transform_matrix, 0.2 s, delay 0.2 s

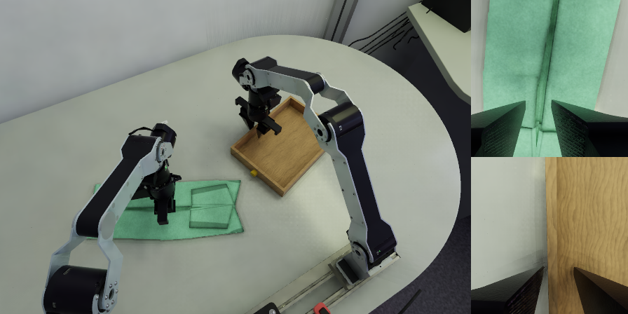R 450 -294 24, -2 0 -100, -97 -24 2, 34. L 354 34 45, -8 4 -100, 92 -38 -9, 29. Camera 50 14 733, 43 -25 -87, -50 -86 0
right matrix: 0.245 -0.969 -0.023 0.450 -0.970 -0.245 -0.003 -0.294 -0.002 0.023 -1.000 0.024; gripper: 0.034
left matrix: 0.384 0.920 -0.078 0.354 0.923 -0.382 0.036 0.034 0.003 -0.086 -0.996 0.045; gripper: 0.029

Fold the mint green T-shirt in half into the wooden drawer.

right matrix: 0.243 -0.970 0.000 0.454 -0.970 -0.243 0.000 -0.294 0.000 0.000 -1.000 0.068; gripper: 0.035
left matrix: 0.388 0.920 -0.060 0.355 0.922 -0.387 0.025 0.034 0.000 -0.065 -0.998 0.076; gripper: 0.030
